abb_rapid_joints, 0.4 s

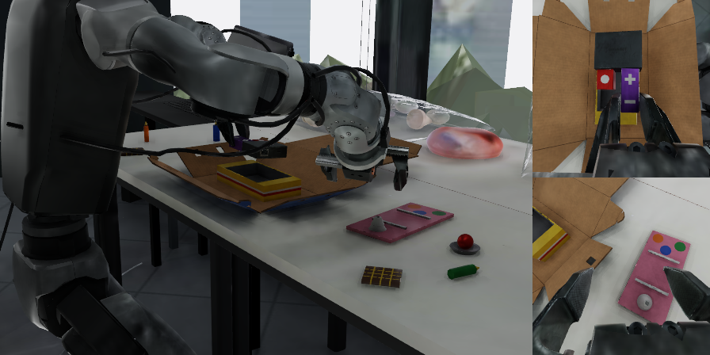R joints -23 -79 23 0 61 26 32, 311 -228 63, 57 49 -66, 61 -79 -6, 82. L joints -60 50 -43 -17 -22 54 -61, 263 29 80, -1 -57 -82, -100 2 -1, 20. Camera -313 -909 326, 54 80 -27, 83 -56 0
T_ROB_R: MoveAbsJ [-23.2,-78.7,22.7,-0.3,61.0,26.4,32.2], vmax, fine, tool0;
T_ROB_R: g_MoveTo 82.3;
T_ROB_L: MoveAbsJ [-59.7,50.0,-42.8,-17.2,-22.2,53.8,-60.8], vmax, fine, tool0;
T_ROB_L: g_MoveTo 19.9;

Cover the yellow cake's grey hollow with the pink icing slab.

T_ROB_R: MoveAbsJ [-21.2,-76.7,17.3,-0.3,64.2,35.8,21.5], vmax, fine, tool0;
T_ROB_R: g_MoveTo 82.4;
T_ROB_L: g_MoveTo 8.3;
